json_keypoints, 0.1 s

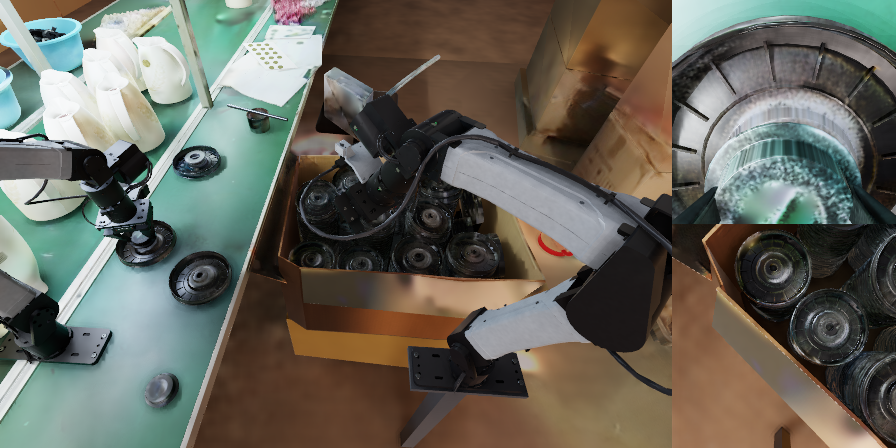R 215 -192 203, 34 32 -88, 69 -72 1, 98. L 250 322 43, 10 4 -99, 24 -97 -1, 47. Camera -230 -170 672, 65 4 -76, 6 -100 0
{"right": {"points": [174.2, -230.1, 309.2, 174.1, -149.4, 202.6, 256.0, -234.1, 203.5]}, "left": {"points": [238.1, 317.6, 162.8, 258.1, 289.5, 43.1, 242.0, 354.2, 43.8]}}

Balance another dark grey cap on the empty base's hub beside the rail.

{"right": {"points": [174.3, -230.3, 309.0, 174.3, -149.5, 202.5, 256.1, -234.2, 203.4]}, "left": {"points": [236.0, 316.9, 161.3, 254.4, 293.9, 41.8, 242.7, 347.7, 42.3]}}
